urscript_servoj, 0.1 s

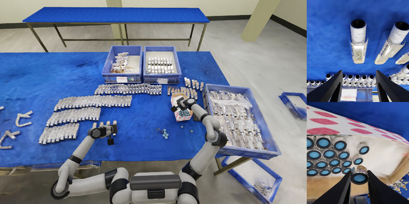R joints 42 156 57 -89 31 -6 -50, 610 -262 115, 39 -6 -92, 81 49 31, 22. L joints 39 96 65 -132 -39 -48 -49, 430 308 79, 54 6 -84, -11 99 -1, 45. Camera -69 18 1013, 63 -3 -77, -4 -100 2
servoj([0.7372, 2.7224, 1.0022, -1.5499, 0.5413, -0.1077, -0.8756]) # right
rq_move(192) # right
servoj([0.6786, 1.6841, 1.1393, -2.2955, -0.6768, -0.8363, -0.8624]) # left
rq_move(128) # left

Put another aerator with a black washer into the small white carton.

servoj([0.7781, 2.7411, 1.0155, -1.5278, 0.5306, -0.0898, -0.8627]) # right
rq_move(255) # right
rq_move(124) # left
